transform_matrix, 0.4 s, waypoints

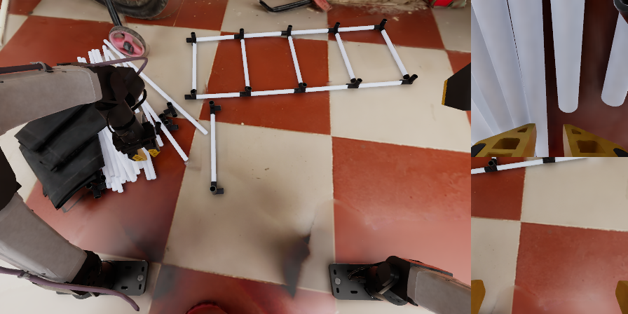R 277 -364 306, 47 -2 -88, -4 -100 0, 94. L 303 254 24, -21 -8 -98, 41 -91 -1, 18. Camera 71 -4 558, 39 2 -92, 1 -100 -2
right matrix: 0.881 -0.041 0.471 0.277 -0.034 -0.999 -0.023 -0.364 0.472 0.004 -0.882 0.306; gripper: 0.094
left matrix: 0.888 0.410 -0.207 0.303 0.402 -0.912 -0.080 0.254 -0.221 -0.012 -0.975 0.024; gripper: 0.018

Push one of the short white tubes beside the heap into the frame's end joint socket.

left matrix: 0.887 0.410 -0.211 0.307 0.404 -0.912 -0.075 0.247 -0.223 -0.019 -0.975 0.012
